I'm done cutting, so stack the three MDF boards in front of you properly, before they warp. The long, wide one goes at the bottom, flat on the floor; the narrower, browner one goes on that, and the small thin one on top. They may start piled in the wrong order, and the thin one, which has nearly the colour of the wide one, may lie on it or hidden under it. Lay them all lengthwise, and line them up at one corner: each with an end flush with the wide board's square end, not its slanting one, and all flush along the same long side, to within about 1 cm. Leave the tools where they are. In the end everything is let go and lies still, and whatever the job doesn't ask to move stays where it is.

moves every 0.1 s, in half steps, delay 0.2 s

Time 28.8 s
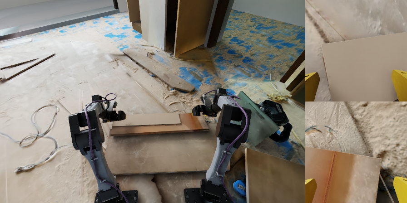C548 R570694394460585534592535518093 L437693388536585538593465489092

R500520502 L500532498
R498522500 L500532498
R498522500 L500532498
R498518500 L500528498
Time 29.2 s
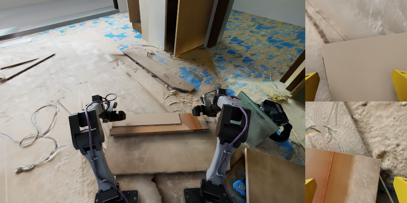C548 R571694394461585534592535518093 L437694388536585538593465489092

R500510502 L500516500
L500504502
hold
hold
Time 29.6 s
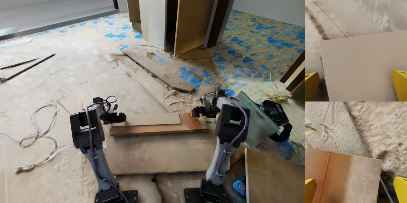C548 R570697394461585534592535518093 L437698387536585537593465490092

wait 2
R494500497 L504498499
R489500496 L508498500
R484498497 L512498500
R482492501 L512496500
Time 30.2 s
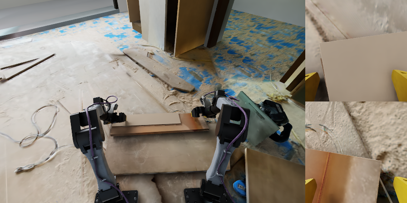C548 R570697394461585534592535518093 L437698388536585538593465489092

R483488503 L510496500
R485486503 L510494500
R480480500505498505500 L525490497501502494500
R466474496504496511500 L538488495500506490500
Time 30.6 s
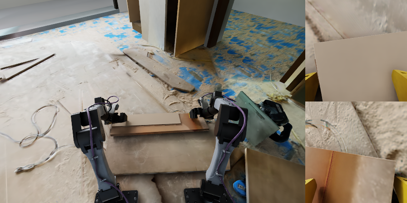C548 R567699393460586532592536518093 L438698388536586537593465490092

R455470491501492516500 L549486491499512484500
R441466487500490520500 L561482487500516480500
R430462485501486527500 L576480486499518475500
R418460482500484531500 L589478484498520469500
